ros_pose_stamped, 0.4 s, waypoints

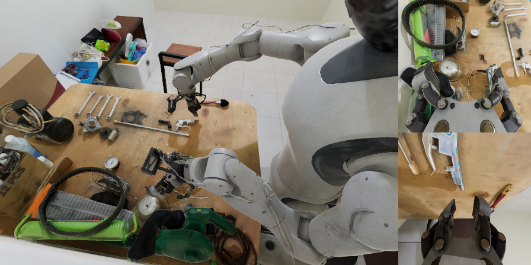R 419 -289 65, -22 -4 -97, 18 -98 0, 40. L 479 137 228, 83 -8 -56, -9 -100 1, 120. Camera 304 355 812, 9 -57 -82, -99 -15 0
right_pose: {position: {x: 0.4189, y: -0.2890, z: 0.0653}, orientation: {x: 0.990, y: 0.089, z: -0.113, w: 0.010}}
right_gripper: {position: 0.0400}
left_pose: {position: {x: 0.4794, y: 0.1375, z: 0.2279}, orientation: {x: 0.882, y: -0.037, z: 0.469, w: 0.023}}
left_gripper: {position: 0.1198}

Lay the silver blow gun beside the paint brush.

right_pose: {position: {x: 0.4313, y: -0.2712, z: 0.0681}, orientation: {x: 0.986, y: 0.095, z: -0.139, w: 0.011}}
right_gripper: {position: 0.0399}
left_pose: {position: {x: 0.4793, y: 0.1373, z: 0.2276}, orientation: {x: 0.882, y: -0.037, z: 0.469, w: 0.023}}
left_gripper: {position: 0.1206}
